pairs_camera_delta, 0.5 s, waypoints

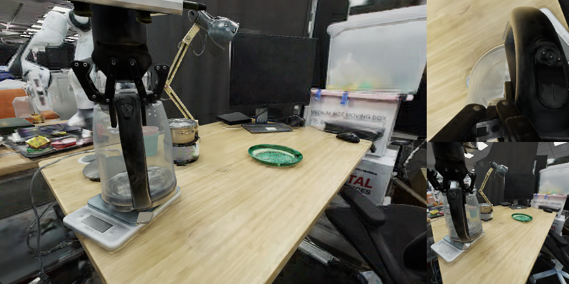R -142 -38 353, -3 94 33, -95 7 -31, 43. Camera 293, 2 -95 -32

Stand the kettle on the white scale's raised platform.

position x=-6 y=+6 z=+0 rotation rx=-0.8 ry=-0.7 rz=-1.1 grip=+32
